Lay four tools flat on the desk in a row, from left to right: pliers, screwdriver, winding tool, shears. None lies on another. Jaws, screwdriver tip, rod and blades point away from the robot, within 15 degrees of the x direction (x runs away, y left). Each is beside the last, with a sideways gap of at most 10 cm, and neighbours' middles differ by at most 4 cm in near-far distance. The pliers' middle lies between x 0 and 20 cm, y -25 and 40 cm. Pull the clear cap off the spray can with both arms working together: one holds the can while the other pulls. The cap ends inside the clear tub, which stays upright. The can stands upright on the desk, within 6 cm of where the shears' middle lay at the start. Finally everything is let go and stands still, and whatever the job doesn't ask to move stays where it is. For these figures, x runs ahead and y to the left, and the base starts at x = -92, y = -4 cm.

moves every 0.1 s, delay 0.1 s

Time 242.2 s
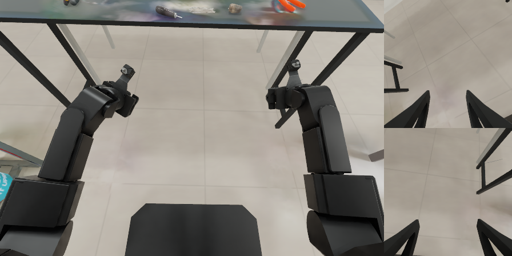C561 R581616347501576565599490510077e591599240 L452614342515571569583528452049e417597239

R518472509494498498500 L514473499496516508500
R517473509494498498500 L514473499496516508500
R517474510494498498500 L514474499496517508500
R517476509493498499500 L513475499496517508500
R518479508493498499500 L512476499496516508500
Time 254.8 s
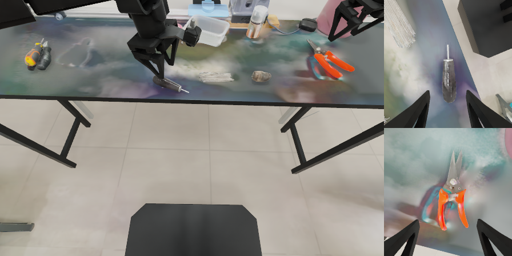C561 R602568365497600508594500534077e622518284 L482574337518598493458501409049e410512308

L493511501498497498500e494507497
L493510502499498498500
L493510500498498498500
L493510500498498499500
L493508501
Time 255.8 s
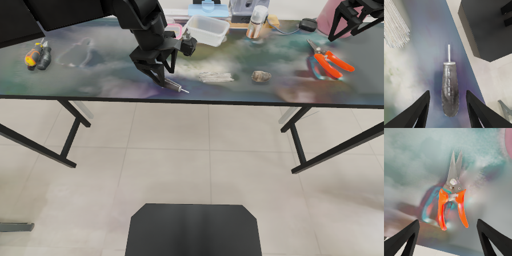C561 R602568365497600508594500534077e622518284 L482582337522597490458501409049e409518308

L495509500
L494510500
L495510499
L495509501
L495507500
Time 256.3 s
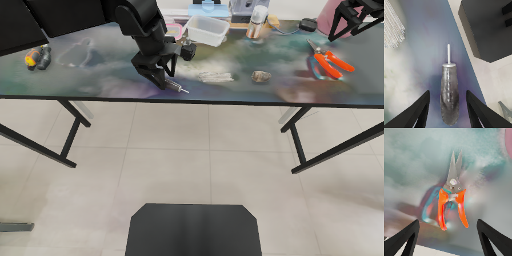C561 R602568365497600508594500534077e622518284 L482585337522597491459501409049e409520308

L495504500
L496502500
L496502500
L496502501
L496502500
L495502500
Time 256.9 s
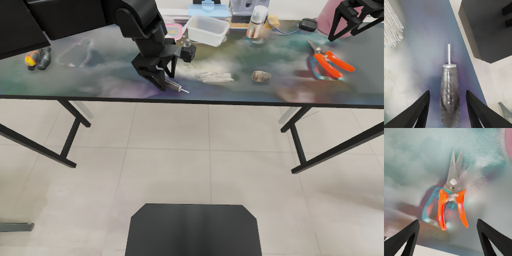C561 R602568365497600508594500534077e622518284 L482586337523597490460500409049e409521307

L496502500
hold
hold
hold
L500500500499500499460
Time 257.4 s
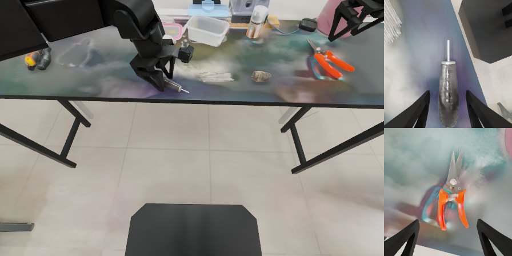C561 R602568365497600508594500534077e622518284 L480586337523597490461500408049e408522307

L500500500499500499460
L499500501500500500465
L500500500500500500475
L500500500500500500475
L500500500500501500475
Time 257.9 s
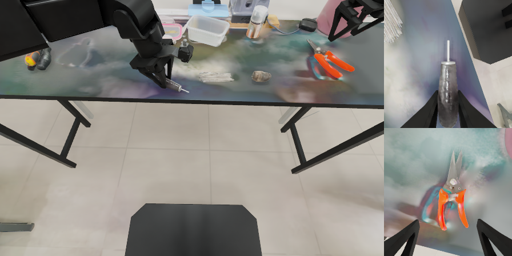C561 R602568365497600508594500534077e622518284 L481586337524597490461500408025e408522307

hold
hold
L500488500
L501477500
L500471501500497500490
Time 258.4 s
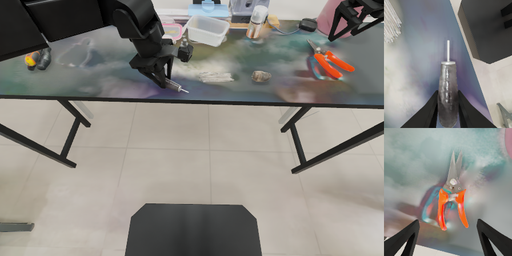C561 R602568365497600508594500534077e622518284 L480585337524596489461499408025e408521307

L497469504502494500490
L495481500502492500490
L496492497500491500490
L497496495499488500490
L497496497500485500490
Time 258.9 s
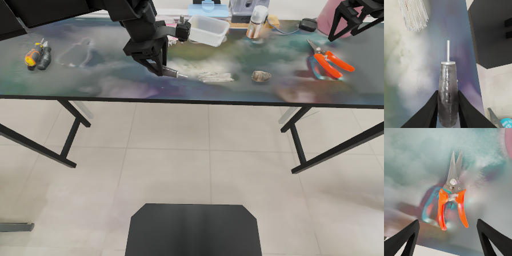C561 R602568365497600508594500534077e622518284 L479578341526597494479500402025e404516305

L495497495500485500490
L495498494499485500490
L497497494499485499490
L498498494500485499490
L497499493499485499490
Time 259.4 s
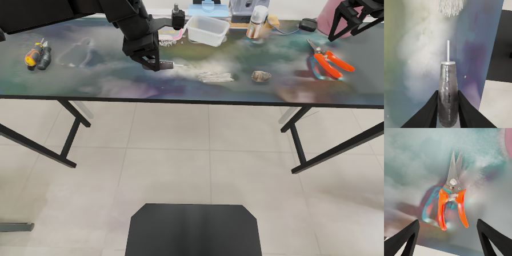C561 R602568365497600508594500534077e622518284 L475577344525597505514502401025e399515301

L498499493499486499490
L499498495499485499490
L500497495499485499490
L500497494499485499490
L499497494500485498490e496495496
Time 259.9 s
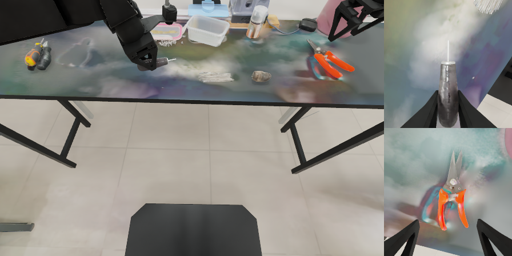C561 R602568365497600508594500534077e622518284 L471577346521597513546502411025e395517299

L499497494500485498490e496495497
L496499494499485500490
L499497495499485500490
L499497495499485500490
L501497496500485499490
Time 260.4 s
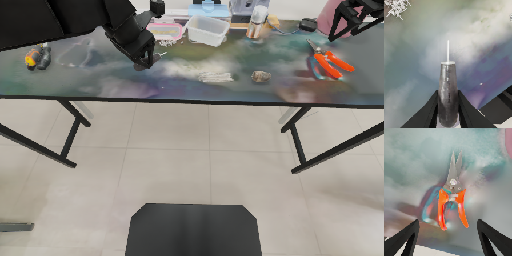C561 R602568365497600508594500534077e622518284 L467578347516597520574502433025e394517298

L502498495499486499490
L504499494499486498490
L505498496499485498490
L508498495499487498490e509498508
L510498496500487499490e511497509
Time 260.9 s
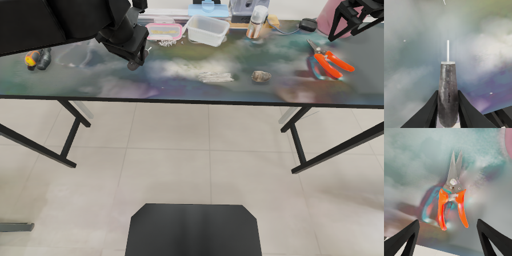C561 R602568365497600508594500534077e622518284 L462578349508597525593501463025e394518298

L507497497500487500490
L507498498500487500490
L507498498500489499490
L508498498500491499490
L508504498500493499490
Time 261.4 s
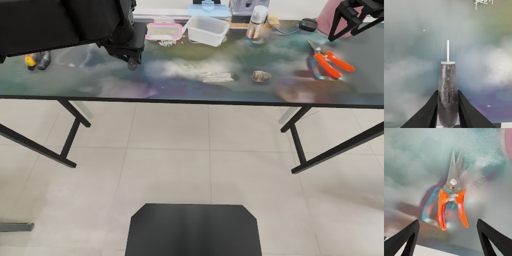C561 R602568365497600508594500534077e622518284 L459578350499596527600502495025e398519301

L509511497499496499490
L509513496498498499490
L508510498
L507506501
L507506500
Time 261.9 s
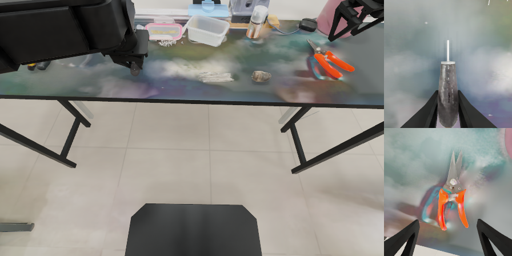C561 R602568365497600508594500534077e622518284 L460582349498596526600502501025e400522302

L507506500
L508506500
L508506500
L508504500
L508501499
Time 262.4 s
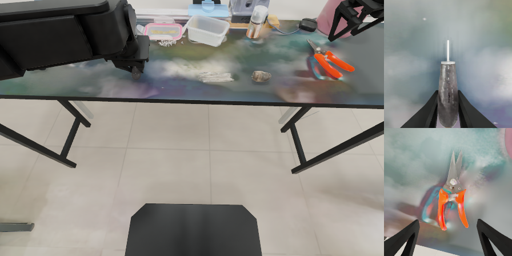C561 R602568365497600508594500534077e622518284 L459586349498597526600502501025e400525302

L508499500
L508499500
L508498500
L508499500
L506498500
L503499500
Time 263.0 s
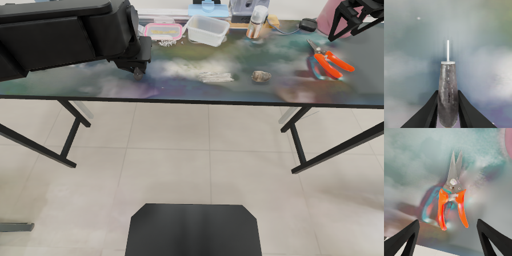C561 R602568365497600508594500534077e622518284 L461586349499597526600501500025e401525302

hold
hold
L501499500500500499521
L501499500500500499521
L500500499500499500519
L499502498
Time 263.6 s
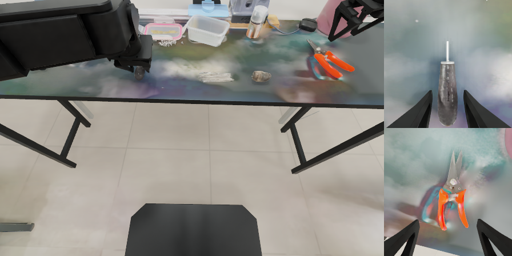C561 R602568365497600508594500534077e622518284 L461585350500596527600500500043e401525302

L500501499
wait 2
L500488499
L500475499
L497467502
L494462504504501500500
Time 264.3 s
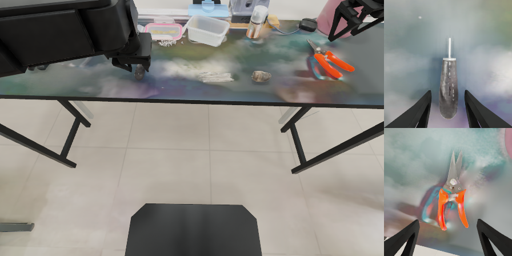C561 R602568365497600508594500534077e622518284 L461582349499597524600500501045e401523302

L483474502
L472483502502499501500
L460489504503496501500
L458492505503497501500
L466494503503497500500
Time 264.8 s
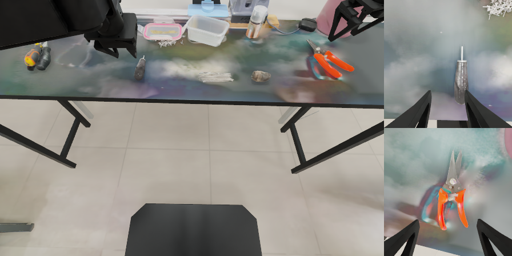C561 R602568365497600508594500534077e622518284 L453574351499596527600500501045e395517298

L465495504503497500500
L464494505503498500500e479493479
L455494505503495500500
L465496504502495501500
L466496505502496501500
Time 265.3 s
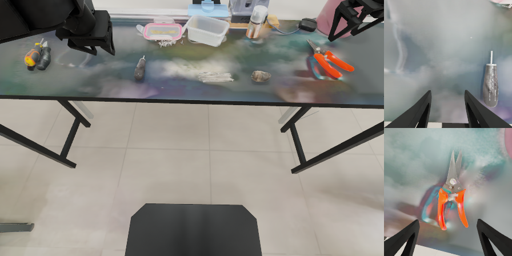C561 R602568365497600508594500534077e622518284 L439573352499595531600500502045e385515289

L463496506503497501500
L450496506503494501500
L461495505502494501500
L465495505503495500500
L464495506503497500500
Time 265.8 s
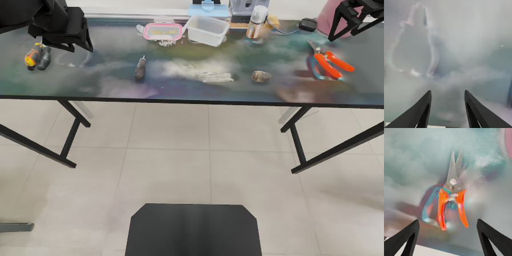C561 R602568365497600508594500534077e622518284 L425572355498594534600501504045e379514282

L451497504502494500500
L460499502501494501500
L464499502502495501500
L463498503503497500500e490505483
L450498503502494500500e487505478
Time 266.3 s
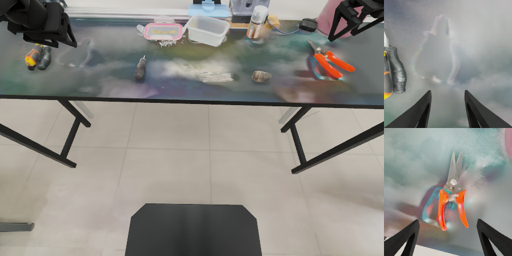C561 R602568365497600508594500534077e622518284 L414571358498593538600500504045e375513276

L458499501502494501500
L463497502502495502500
L467497503502497502500
L461497503502495502500
L462497501502495502500
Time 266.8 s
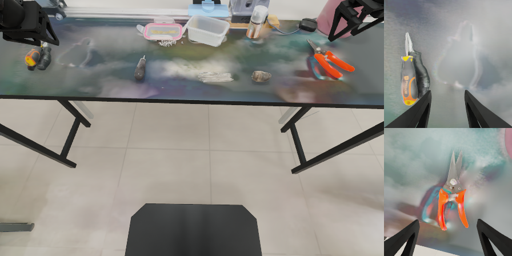C561 R602568365497600508594500534077e622518284 L401572360498592539600499507045e372515271

L469498500502495501500
L474498499502496501500
L477498499501497501500
L478498498501497501500
L479498499501497501500
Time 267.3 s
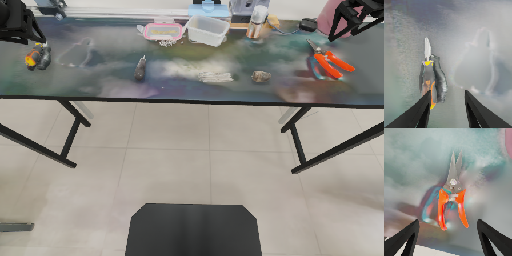C561 R602568365497600508594500534077e622518284 L393571361497591541600500509045e371514269

L480498498501497501500
L479498498501496501500
L480498497500497501500
L483498497500497501500
L486497497501497501500
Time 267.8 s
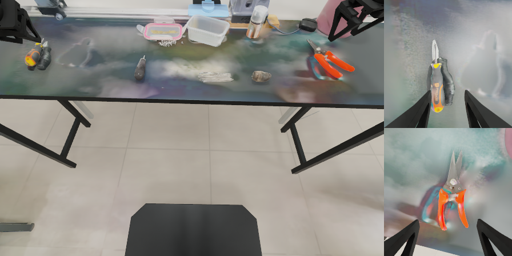C561 R602568365497600508594500534077e622518284 L389571362496591542600500510045e370514268

L488497497
L488497497
L489498497
L489498497
L491499497
L495499499
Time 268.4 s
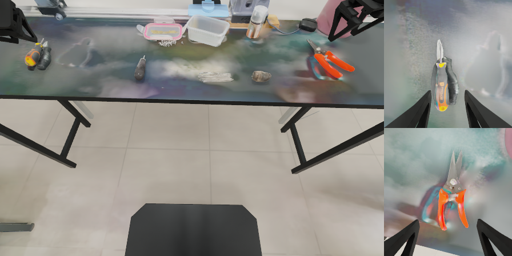C561 R602568365497600508594500534077e622518284 L387571361495590542599500511045e370514267

L498499500
hold
hold
L498503500
L497505500
L497508499499499500500
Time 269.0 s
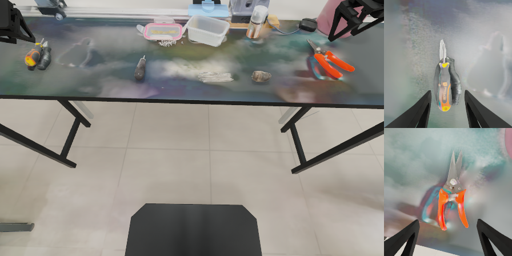C561 R602568365497600508594500534077e622518284 L386571361495590543599500512045e370514267

L498508500
L499508501500499500500
L501506500
L503507500
L503507501
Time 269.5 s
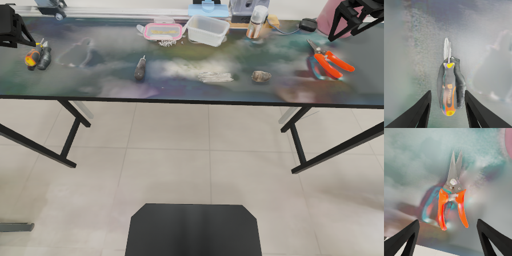C561 R602568365497600508594500534077e622518284 L384574361493590543599501514045e370515267

L503510500
L503510500
L503511500
L504508501
L504508500
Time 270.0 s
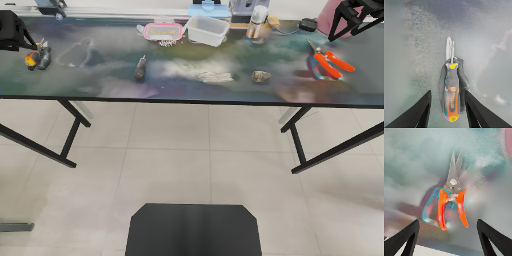C561 R602568365497600508594500534077e622518284 L382577361493590543599501514045e370516267

L505509501
L506511501
L507512501
L508509502
L509507502
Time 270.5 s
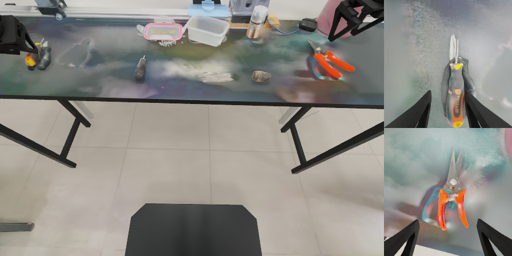C561 R602568365497600508594500534077e622518284 L381579361492590543599501515045e370517267

L509505502
L509504502
L509505502
L507504501
L504503500
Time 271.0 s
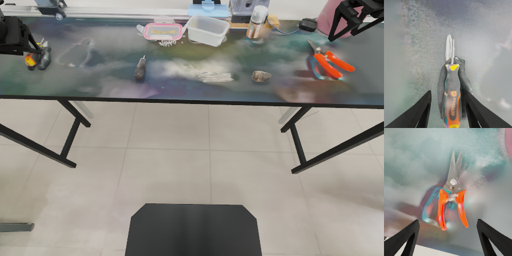C561 R602568365497600508594500534077e622518284 L383580361493590543599501514045e370517268

L501501499
hold
hold
L501500500500499500460
L501499500500499500460
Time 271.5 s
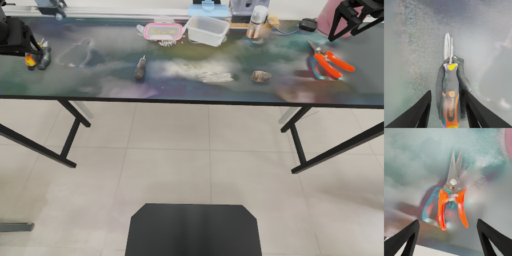C561 R602568365497600508594500534077e622518284 L383581361493590543599500514038e370517268

L502499500500500500469
L502499500500500500476
L501499500500500500476
L501499501500500500476
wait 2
L501487501
L501474500
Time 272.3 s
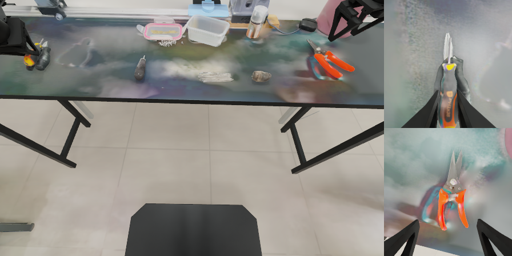C561 R602568365497600508594500534077e622518284 L383581361493591542599500515024e371517268

L508469500
L515466501503502501490
L525478498503504501490
L531488496503504500490
L537494494502505500490
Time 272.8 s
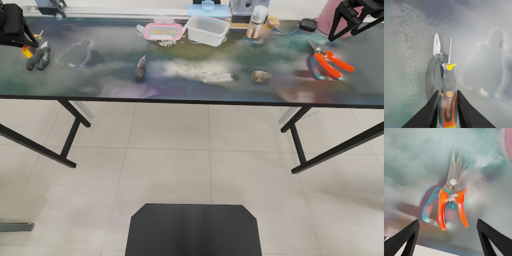C561 R602568365497600508594500534077e622518284 L390573360494591540599500515024e371515269

L539497493502505501490
L543499494501505501490
L534499497501505500490e504509507
L532500496501505500490e504510507
L532502494501503499490
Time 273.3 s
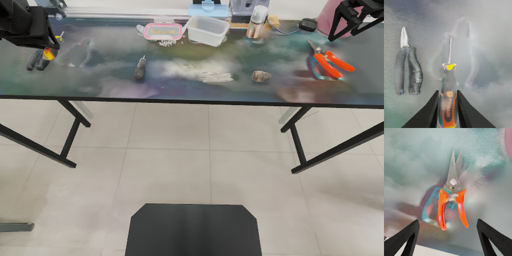C561 R602568365497600508594500534077e622518284 L407574356495591541599500511024e373517272

L541500494501505500490
L533499496501505500490
L533501495501505500490
L531501493501503501490
L541503492501505500490
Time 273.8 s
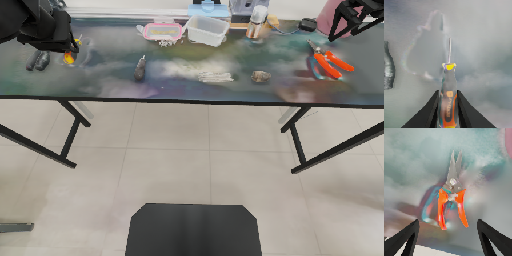C561 R602568365497600508594500534077e622518284 L420574354496590543600500508024e375519277

L533503493500505500490
L530504493500505500490
L526503494501503501490
L525503494501504501490
L522508495500504500490e508513508
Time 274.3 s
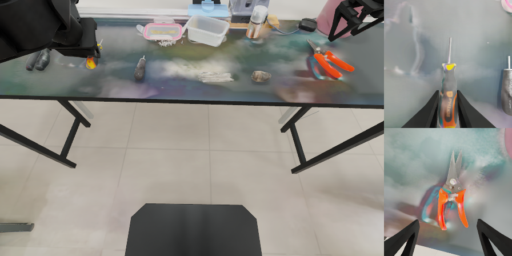C561 R602568365497600508594500534077e622518284 L434575352498590543600500504024e380522283

L514511496e506515505
L514513496
L511503499
L506502500
L503505500
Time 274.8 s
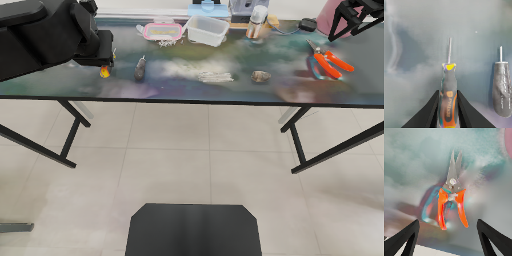C561 R602568365497600508594500534077e622518284 L440580350499591541600500502024e384527287

L502507499
L502506501
L502505502
L501506502501501500490
L500503502
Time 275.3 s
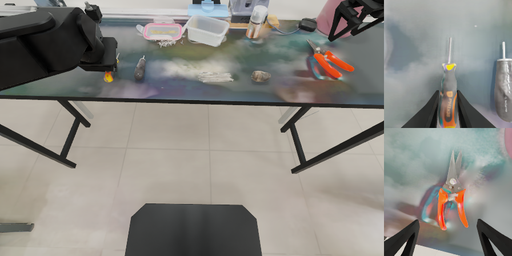C561 R602568365497600508594500534077e622518284 L442584349500591541600500501024e384529287

L498501502
L498500502
L498500502
L498500502
L498500502
L498500502
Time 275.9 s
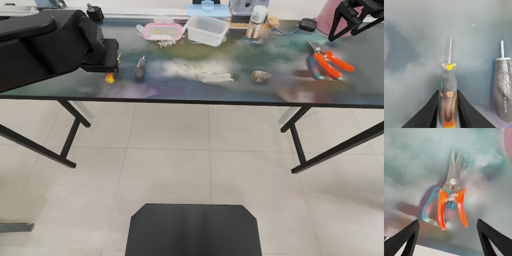C561 R602568365497600508594500534077e622518284 L442585349500591542600500500024e384529287

L498500501
L498500501
L498500501
L498500501
L498500501
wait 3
L499500500500500500540
L499500500500500500540
L499500499500500500540
L501498499501500500528
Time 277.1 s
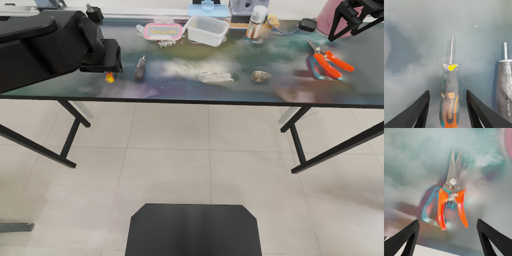C561 R602568365497600508594500534077e622518284 L441585349500591542600500500057e384530287

L501498499500500500513
L503499499500501500505
L502499499
L501499499
hold
L501488500
L500477500
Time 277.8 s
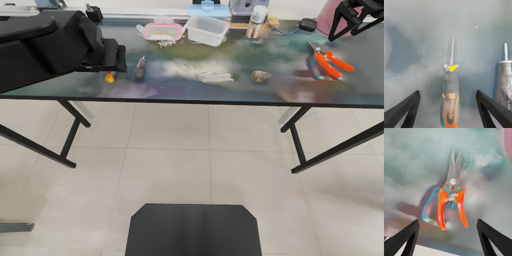C561 R602568365497600508594500534077e622518284 L441585349499591542600500501077e384529286

L496469503
L490467505503500500500
L478479503501497500500
L473487504501497500500
L466493505500496499500
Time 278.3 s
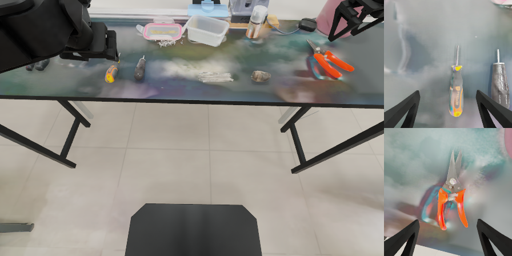C561 R602568365497600508594500534077e622518284 L437576350499591542600501500077e382524284

L459495508500495499500
L459497508501493500500
L459499507500493500500
L461500506499495500500
L454501507499493500500e490503482
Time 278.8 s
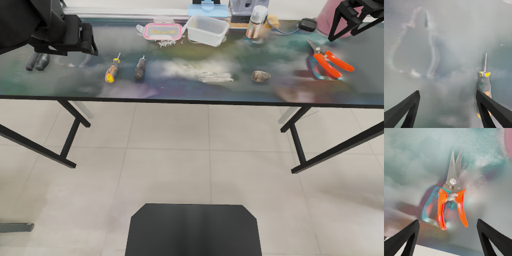C561 R602568365497600508594500534077e622518284 L423574353498590543600501503077e376522277

L452502506499492500500e490504481
L453504506500493500500
L454502506500493500500
L454501505500493500500
L460502504499494499500
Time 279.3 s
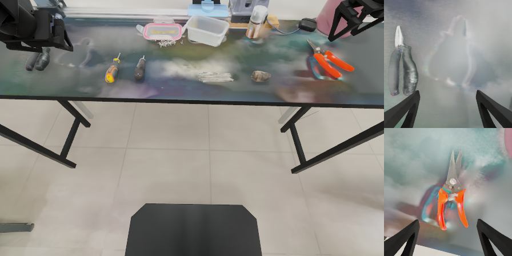C561 R602568365497600508594500534077e622518284 L405574357495590543600501510077e372522270

L466503502499494499500
L471502502500495500500
L477502501499496499500
L480501500499496499500
L481500500500496499500
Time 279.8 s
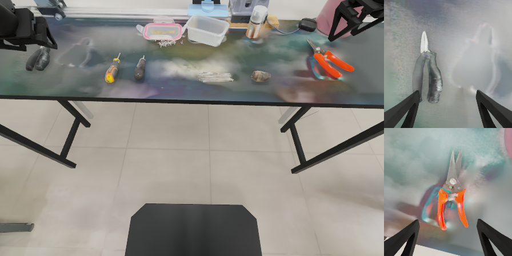C561 R602568365497600508594500534077e622518284 L394575359493590543599501514077e370521268

L483500500500497499500
L484501499499497499500
L485501499499496500500
L485500499500497500500
L486500500
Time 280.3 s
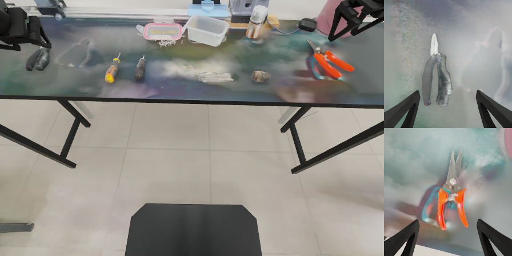C561 R602568365497600508594500534077e622518284 L390575360492590542599501516077e370521267

L487500499500497499500
L490500498499497499500
L493500498
L494499499
L494499499
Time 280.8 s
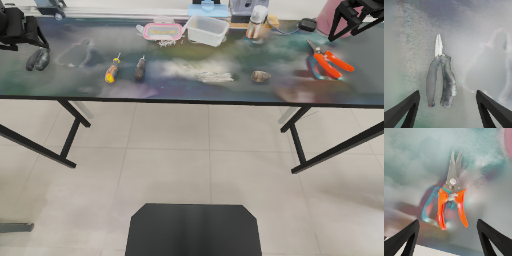C561 R602568365497600508594500534077e622518284 L388575360492590542599501517077e370521267

L494499499
L495499499
L496498499
L499498500
L500499500
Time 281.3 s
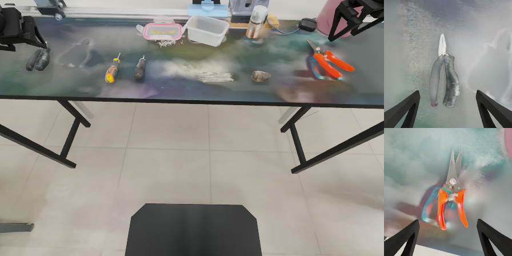C561 R602568365497600508594500534077e622518284 L386575360492591542598501518077e370520267

hold
L499502501
L498505501501501500500
L497507501
L497511498499502500500
L497511498
L497509498
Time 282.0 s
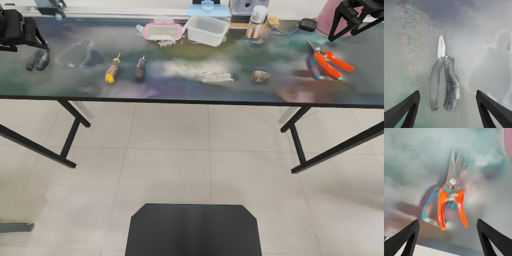C561 R602568365497600508594500534077e622518284 L386577361493590543599500515077e370521266

L498509498
L499511499499501500500
L499513498
L499513499
L500514499499502500500
